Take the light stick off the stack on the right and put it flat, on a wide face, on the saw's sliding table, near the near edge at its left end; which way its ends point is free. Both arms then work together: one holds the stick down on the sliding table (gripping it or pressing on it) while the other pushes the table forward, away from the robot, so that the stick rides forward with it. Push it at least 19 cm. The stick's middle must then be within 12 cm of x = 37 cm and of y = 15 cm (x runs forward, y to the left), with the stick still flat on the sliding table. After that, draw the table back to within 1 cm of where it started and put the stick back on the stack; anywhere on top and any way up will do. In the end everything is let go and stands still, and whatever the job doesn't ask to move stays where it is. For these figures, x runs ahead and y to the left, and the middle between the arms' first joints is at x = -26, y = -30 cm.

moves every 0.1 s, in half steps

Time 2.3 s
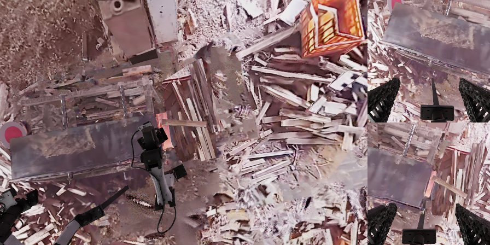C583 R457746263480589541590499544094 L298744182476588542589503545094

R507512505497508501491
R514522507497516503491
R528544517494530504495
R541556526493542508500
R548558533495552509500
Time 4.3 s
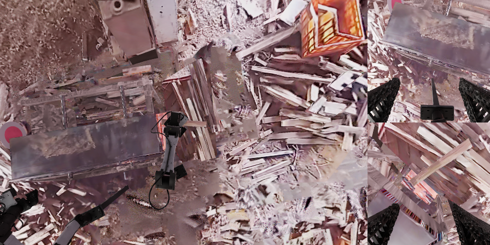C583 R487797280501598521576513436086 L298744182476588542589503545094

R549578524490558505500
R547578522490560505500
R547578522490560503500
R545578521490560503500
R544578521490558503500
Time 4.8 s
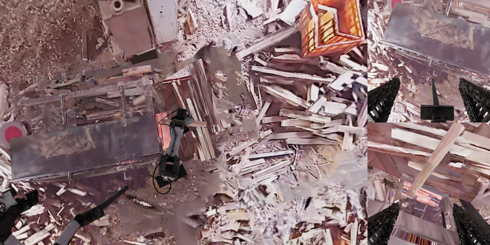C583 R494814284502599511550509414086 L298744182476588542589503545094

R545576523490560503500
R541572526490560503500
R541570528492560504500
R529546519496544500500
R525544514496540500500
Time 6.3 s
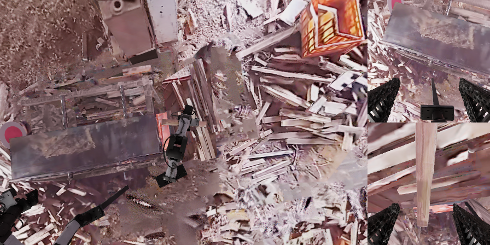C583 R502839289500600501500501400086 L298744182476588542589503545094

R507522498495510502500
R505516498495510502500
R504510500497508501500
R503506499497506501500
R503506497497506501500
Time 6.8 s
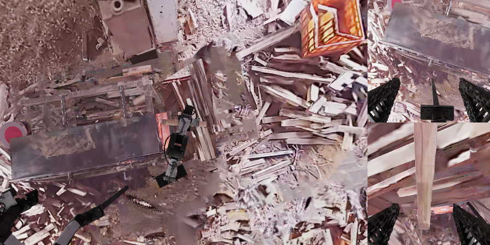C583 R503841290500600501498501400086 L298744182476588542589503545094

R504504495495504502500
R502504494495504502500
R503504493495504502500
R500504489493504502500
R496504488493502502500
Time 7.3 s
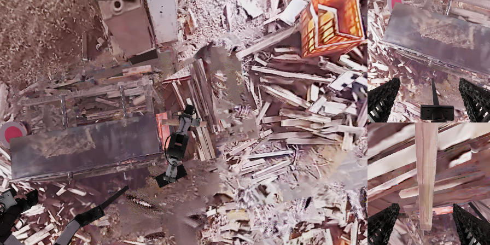C583 R504842290500600502496502400086 L298744182476588542589503545094

R495502490
R496500488
R497500490
R498500495
hold
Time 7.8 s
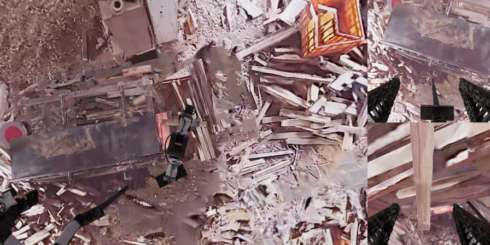C583 R503842289500600499495499400086 L298744182476588542589503545094

hold
hold
hold
R498514506
R496528511
R494556517
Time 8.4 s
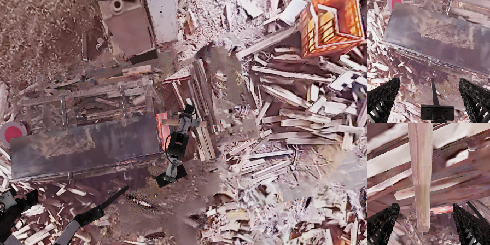C583 R503844289499600497495497400086 L298744182476588542589503545094

R496568522
R499556525507500498500
R500548530511500498500
R500538534514500497500
R500538534514500497500
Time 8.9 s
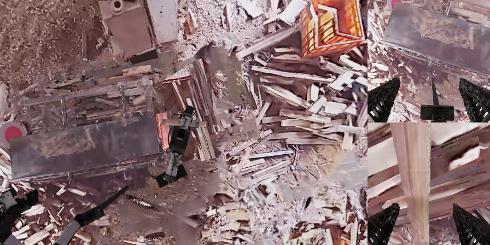C583 R503856288498600494494494400086 L298744182476588542589503545094

R499536532513500499500
R498530529511500498500
R500522530511498498500
R498518529511498498500
R497518526511498498500
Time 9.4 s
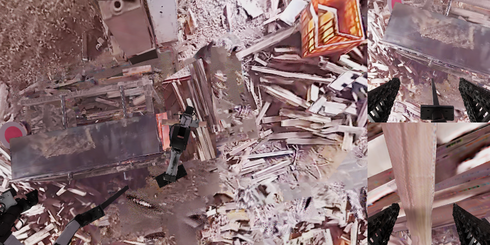C583 R503861289498600494494494400086 L298744182476588542589503545094

R498520523511498498500
R498522523511498498500
R499516521511498498500
R497510520509498499500
R497506518509498499500
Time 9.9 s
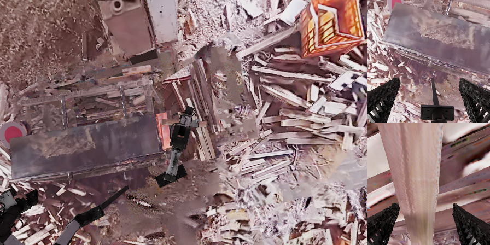C583 R503863289499600496494496400086 L298744182476588542589503545094

R496506518509498499500
R496504518509498499500
R496504518509498499500
R497504514506498500500
R497504507
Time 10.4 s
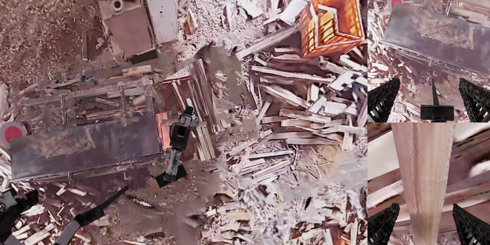C583 R503863292500600499495499400086 L298744182476588542589503545094

R497504501
hold
hold
R499500497
R498500495
R500500496
R500500496
R500500496
R500500496
R500500496
R500500496
R500500496
R500500496
R500500496
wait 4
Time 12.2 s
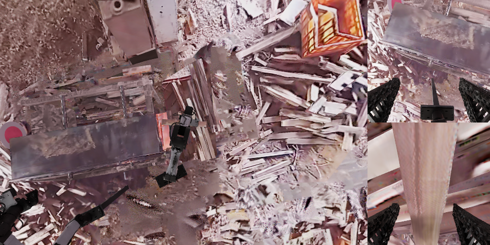C583 R503864292500600500495499400086 L298744182476588542589503545094

R501500498500502500460
R501500498500502500460
R501500498500500500460
R502498501501500498460
R501498503501500498460
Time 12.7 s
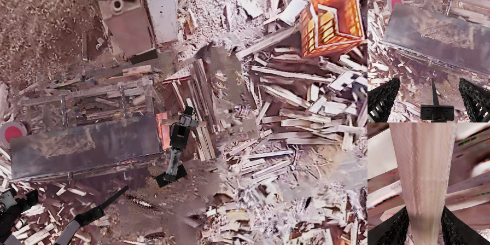C583 R503864291499600499495499400046 L298744182476588542589503545094

R501498503500500500460
R501498503500500500460
R504480501
R507462503
R511432504
R515404506
R518376509
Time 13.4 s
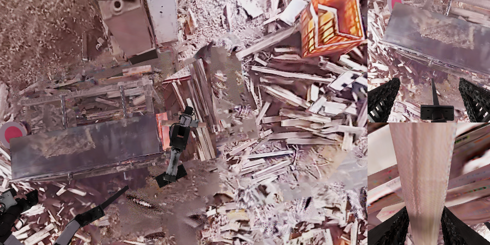C583 R502861289498600496495495400046 L298744182476588542589503545094

R520384520507500498490
R525378524508500496490
R524380522507500498490
R525370520
R523382524508498496490
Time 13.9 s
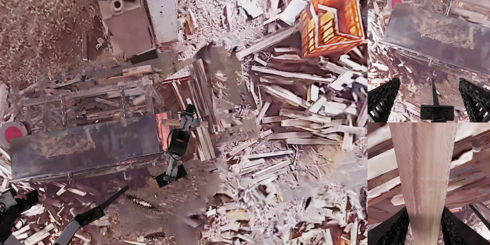C583 R505847290498600495494495400046 L298744182476588542589503545094

R526374527510498497490
R525370524508498496490
R527362519508500496490
R523378517508500496490
R522372515508500496490
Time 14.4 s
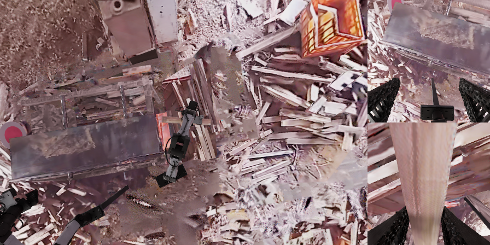C583 R507832292498600496494496400046 L298744182476588542589503545094

R521368512508498496490
R522358508508498496490
R521372508508498496490
R507370505508498496490
R490370498508494496490
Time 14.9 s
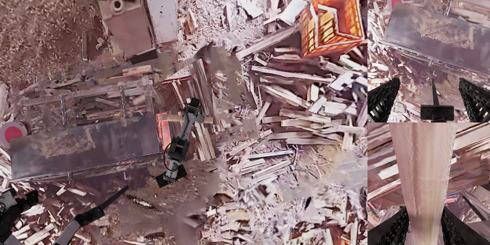C583 R509819294497600496495496400046 L298744182476588542589503545094

R477362493506492496490
R484380496508494496490
R461392496510484495490
R442408489510474495490
R429416484508468496490
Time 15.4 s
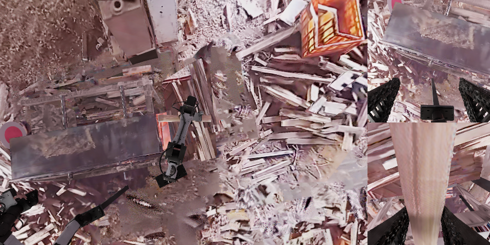C583 R502807293498600496502496400046 L298744182476588542589503545094

R418428480508462496490 L512504502502502501500
R419442476505462498490 L523508507502504501500
R422452475505464498490 L530512507504504500500
R425456478507464498490 L552512515510508502500
R423456482510464497490 L568512519516510504500
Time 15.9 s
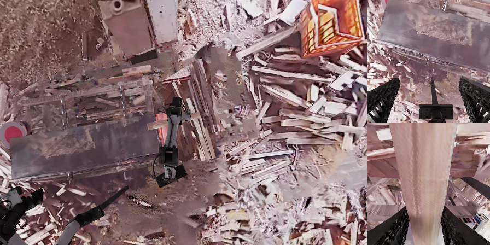C583 R485804289498600494526494404046 L303748184479588542591502541094

R423454484511464498490 L581512524518512504500
R421452490513464499490 L580512526519510505500
R422454490515464499490 L575514528521506506500
R424456493515464499490 L571516528520504503500
R424458491515464499490 L568514530522504504500
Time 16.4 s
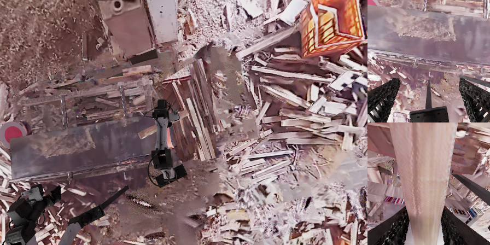C583 R467804284500600492548493413046 L322754188485585550596501528094

R423460495516464502490 L567512531523504502500
R424460493516466502490 L569512532523504502500
R424460493516466502490 L569512532523502502500
R421460494518466503490 L568510534523502502500
R422460492518464504490 L568512534523502500500
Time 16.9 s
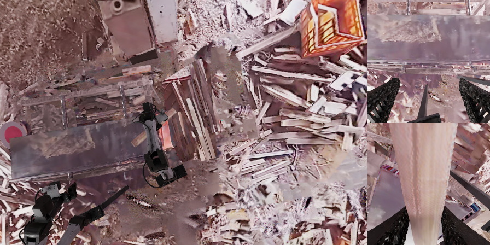C583 R451804279501600491567493426046 L339761192489582557599501517094

R422462492518464504490 L568510534525500501500
R422462492518464504490 L568510534526502499500
R420464492517464506490 L568508536526502499500
R418464491515464506490 L566510540527502497500
R417466493515464506490 L569512543525502496500
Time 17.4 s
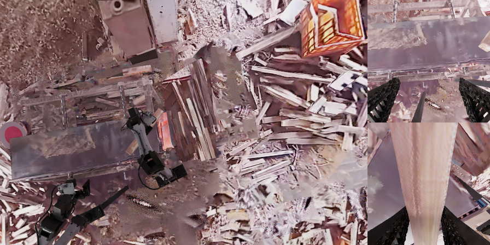C583 R435804272503600492583493444046 L355766196494576565600501508094

R414466496514466507490 L573518544522504498500
R414470496514466507490 L574522549522504499500
R415476494512464507490 L575524549522506498500
R414484489509464505490 L573524551522506498500
R412486489509464505490 L572524554523506496500
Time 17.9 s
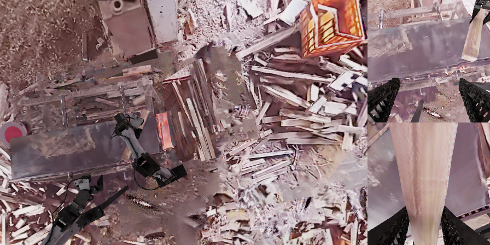C583 R419803267502600495594496465046 L369774203499571570600502500094

R413484487509464505490 L573524557523508496500
R415482483509464505490 L573524557523510496500
R415482481509466505490 L567528561520506497500
R414482479507468505490 L563530566516504497500
R417482477505470504490 L560532569513502499500
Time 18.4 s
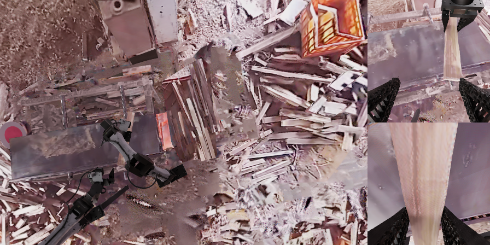C583 R402805261501600497599499487046 L381784213502568573600502496094

R419482476506480502490 L549530569513502499500
R422484473504488501490 L543518574517502496500
R449482483 L533510576517502494500
R475478493 L525506576517502494500
R497476503 L517502568515502495500
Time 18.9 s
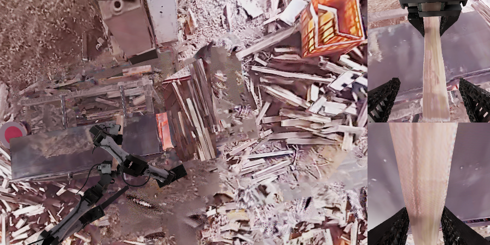C583 R390806255501600498600499497046 L386796222501567574600503495094

R502474507504506501490 L513502556513502494500
R500474511504506501490 L516500544513504494500
R498474512506504502490 L516500538511504493500
R498476510506504502490 L513502533510504495500
R501484509 L509502527508504496500
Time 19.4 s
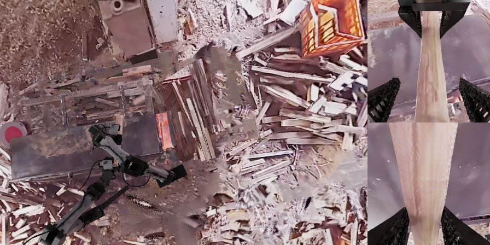C583 R390804255500600498600499495046 L388799227502565576600502495094

R504490506 L507504522505502498500
R504492506 L506508517505502498500
R500492506 L505512515
R499492504 L503514514
R497492503 L502512511
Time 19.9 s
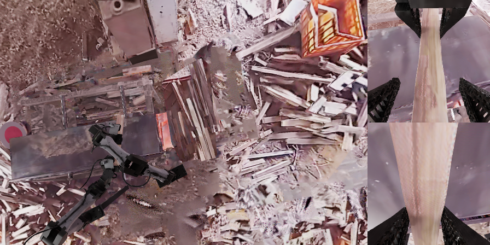C583 R390804256501600499600498494046 L389800229503564577600501495094

R497494501 L499512508
R497494501 L498510506
R498496499 L496510505
R498496499 L496512505
R500496500 L496512505
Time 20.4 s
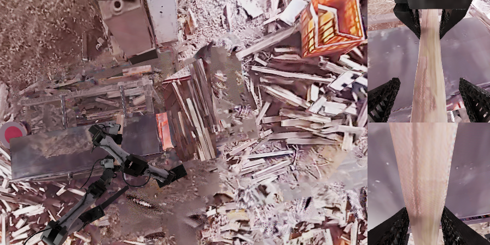C583 R390804256501600499600499494046 L388801229504563578600500495094

R500496500 L497510503
R498496499 L500506500
R498496499
R500496500
R500496500
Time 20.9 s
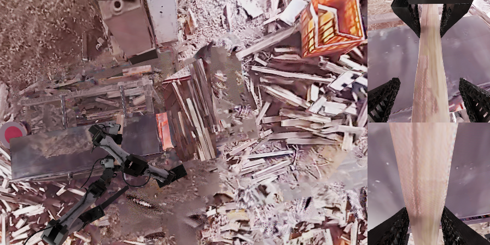C583 R390804256501600499600499494046 L388802230504563578600501494094

R500496500
hold
hold
hold
hold
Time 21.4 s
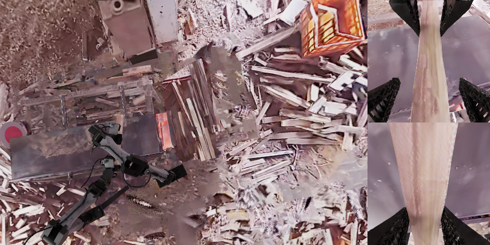C583 R390803256501600500600499494046 L388802230504563578600501494094

hold
hold
hold
L500500500500500500460
L500500500500500500460
L500500500500500500460
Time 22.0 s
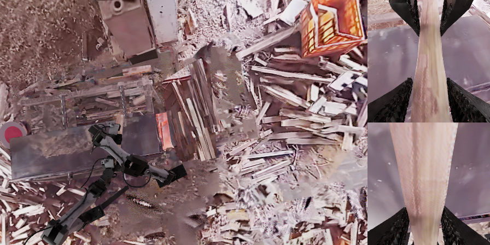C583 R390803256501600500600499494046 L388802230504563578600500494050

L500500500500500500460
L498500499500500500460
L498500499500500500460
L498500499500500500460
hold
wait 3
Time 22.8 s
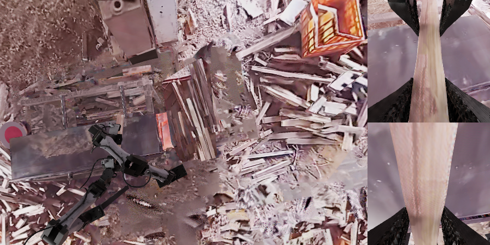C583 R390803256501600499600499494046 L389802230505563577600500494046

R500500500500498500532
R500500500500498500532
R500500500500498500528
R500506500 L504482512505498498490
R500510500 L512468519511498493490
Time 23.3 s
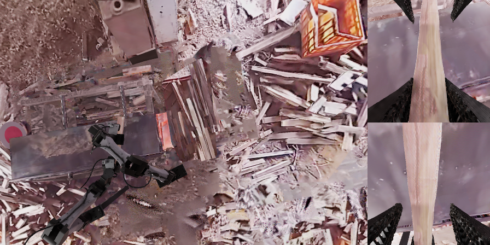C583 R390802256500600500600500495077 L387806227503567574600503493046

R500510500 L511466521513498494490
R500510500 L511466521513498494490
R500484500 L511466521513498494490
R500458500 L512468519511498493490
R500428500 L508470518510498495490
R503414497 L502478511508498496490
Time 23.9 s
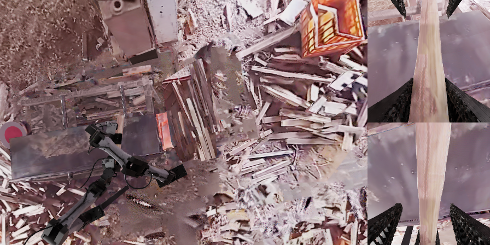C583 R388792258495600503600505495077 L388803229504565576600501494046

R514444492493502491500 L499488504
R522486487490490486500 L475494497502490501490
R525524484488478481500 L455496494500480500490
R519536488488466481500 L425496489500470500490
R514534492490460486500 L401496485500464500490
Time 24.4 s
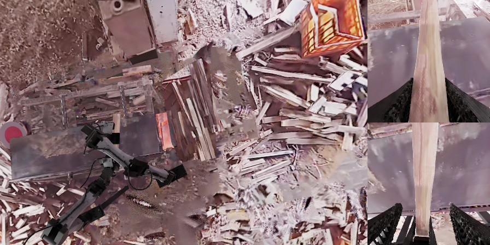C583 R389785257496600503600504505077 L384802231499563578600501501046

R510530495492462488500 L396498476498464499490
R508524496493462489500 L390502468496464500490
R506522496493462491500 L394506465494466500490
R506522496493460491500 L389512461491468501490
R508518490495460492500 L386516457490466503490
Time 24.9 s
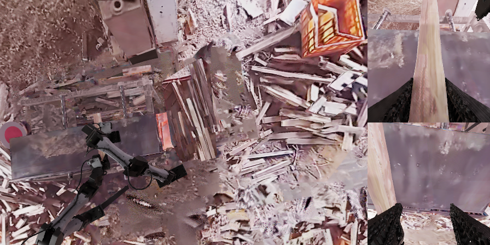C583 R390785257497600502596502528077 L366799231484560578598499521046

R510514485495460492500 L386518456490466503490
R513512477495460492500 L391520455490466503490
R518510464495458492500 L393520454489468502490
R521502455498458495500 L392518453489468502490
R521488450500458500500 L392518451489468502490
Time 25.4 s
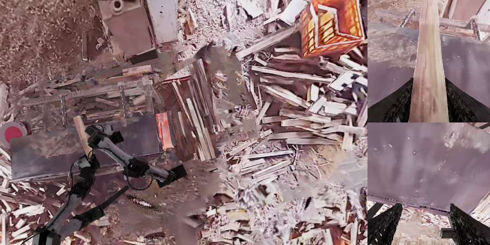C583 R395789252504600497587498549077 L346798229469560574592499540046

R514480445504458508500 L394520452489468500490
R509480446505458510500 L397522451489468500490
R509488446504458508500 L399522450487468500490
R507494447504458508500 L402522448487468500490
R507498447504458508500 L404520449489468500490
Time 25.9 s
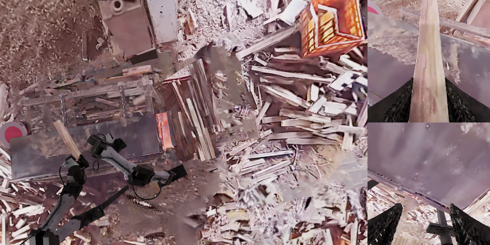C583 R401787240504600497572499569077 L326798227455560566582499557046

R509500446504460508500 L404518449489468500490
R509504448503460510500 L405516452489468500490
R508508450503460510500 L406516454490468498490
R507514452504460508500 L407516457490468498490
R502526456504460508500 L410514462490470498490
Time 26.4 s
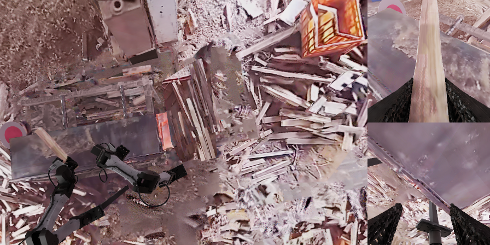C583 R406789229504600498554500584077 L307798222443560556569499572046

R500534460503460510500 L410514466491470497490
R499540463501460509500 L412516472491470497490
R493546472503460510500 L413524470489470496490
R487548478503458510500 L414530468487470495490
R485552482502458511500 L414532466487468495490
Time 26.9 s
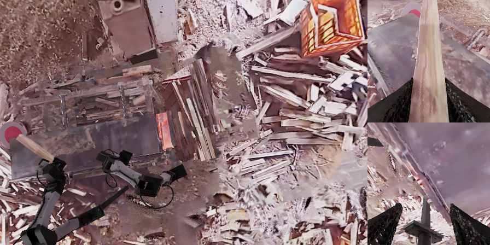C583 R410799222505600498532500595077 L288796221433559545555498584046

R483554489502458511500 L416538467487468495490
R481554493502458511500 L419546466488468493490
R476552495502458511500 L421550466488468493490
R476548495502458511500 L435562467489470494490
R475544497501458509500 L452566469491472495490
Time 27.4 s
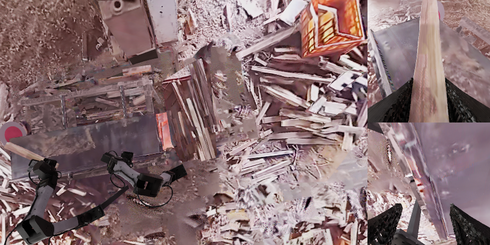C583 R411808221503600499509501600077 L271802218427561531538500592046

R477540498501462509500 L469566474493476495490
R479536499500468506500 L477554481495480496490
R484536496499466502500 L482540485498484499490
R487532495497466501500 L485532488500488500490
R489532494498470499500 L488528485500490500490
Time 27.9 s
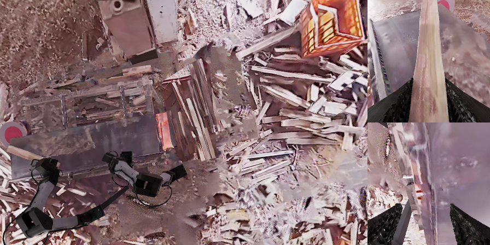C583 R409812221500600500490500599077 L268809217426562525533500595046

R492532493498478499500 L494530483496490499490
R492532493498486499500 L497534480494492498490
R492532493498492499500 L501536479493492495490
R492532493496494499500 L501538479493492495490
R492532493 L504540478493492495490
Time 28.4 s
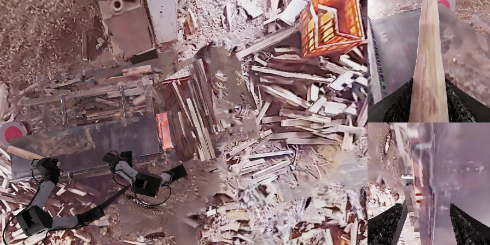C583 R409814221499600501484499599077 L267811218426562525532499595046

R493534491 L504540478493494495490
R495530492 L505536476493494495490
R495524492 L505532476493494495490
R493520491 L505532474491494495490
R493520491 L506532472491494495490
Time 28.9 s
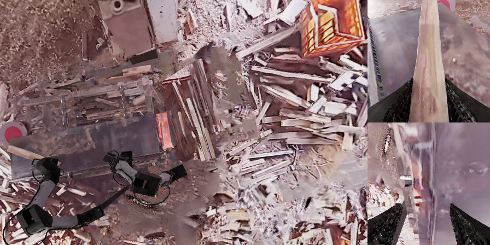C583 R409816222499600501483499599077 L267812218426562526531499595046

R495520492 L506534472491494495490
R495520492 L506534472491494495490
R496516492 L505532474491494495490
R496510492 L505526474491496497490
R498506495 L504520478493496497490
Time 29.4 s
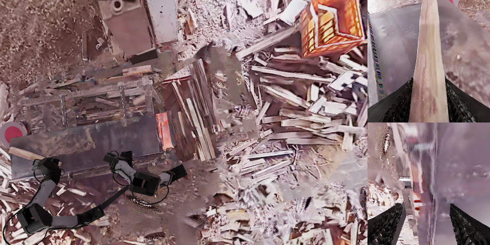C583 R409817221500600501482499598077 L267814216426563523529499596046

R500506494 L504512484493498497490
R500506494 L504510489494498498490
R502506494 L503510491494500498490
R502506494 L503508491494500498490
R502506494 L505508493
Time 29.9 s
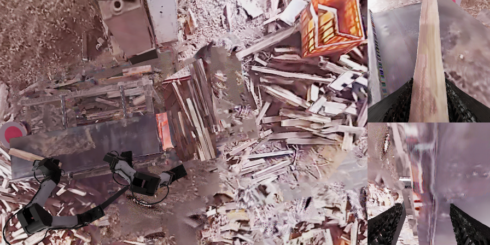C583 R409817221500600501482499598077 L267815216426563522528500596046

R502506494 L505508493
R500506494 L504508495
R500506494 L504508495
R502506494 L504508495
R502506494 L504508495
R502506494 L504508495
R502506494 L504508495
R500506494 L504508495
R502506494 L504508495
R502506494 L504508495
R502506494 L504508495
R501500492498500499495 L504506495
R502496488498500499495 L503506497
R502496488496500499495 L503506497
R503496493496502499495 L503504499
R504496495496502499495 L503504499
